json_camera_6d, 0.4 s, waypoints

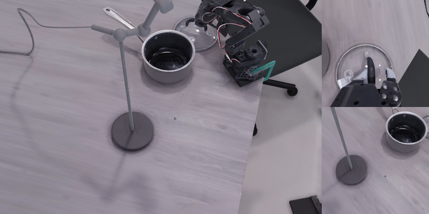R 114 -277 1257, -30 13 95, 39 -89 25, 32. Camera 990, 0 -51 -86
{"arm": {"position": [0.114, -0.277, 1.257], "rotation": [-0.871, -0.441, -0.214, 0.389, -0.888, 0.246], "gripper": 0.032}}

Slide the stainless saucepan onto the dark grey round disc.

{"arm": {"position": [0.112, -0.272, 1.253], "rotation": [-0.875, -0.429, -0.223, 0.375, -0.893, 0.248], "gripper": 0.038}}
